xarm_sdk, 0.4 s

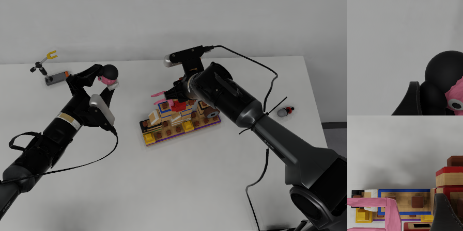R 386 -59 212, 47 13 -87, 28 -96 1, 31. L 392 150 261, 87 -48 -13, -27 -23 -94, 68. Camera 5 1 853, 43 -3 -90, -6 -100 1
right.set_servo_cartesian([385.6, -59.3, 211.8, 179.6, -29.4, 16.4])
right.set_gripper_position(265)
left.set_servo_cartesian([392.2, 149.7, 260.8, -98.1, -18.9, -116.1])
left.set_gripper_position(581)

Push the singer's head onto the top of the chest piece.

right.set_servo_cartesian([377.3, -64.3, 178.2, 178.5, -24.6, 16.2])
right.set_gripper_position(170)
left.set_gripper_position(484)
